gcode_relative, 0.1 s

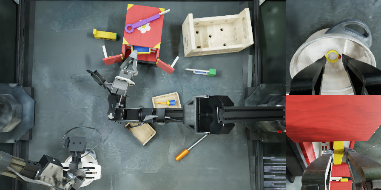R 191 16 106, 96 -27 0, 1 1 100, 14. L -190 197 28, 0 -1 -100, -1 -100 1, 27. Camera 3 4 952, 7 -2 -100, 0 -100 2

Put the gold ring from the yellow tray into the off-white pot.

T1 G91 G1 X0.6 Y-0.1 Z-0.5 A0.0 B0.0 C0.0 S0.0
T2 G91 G1 X0.0 Y0.0 Z0.0 A0.0 B0.0 C0.0 S0.0
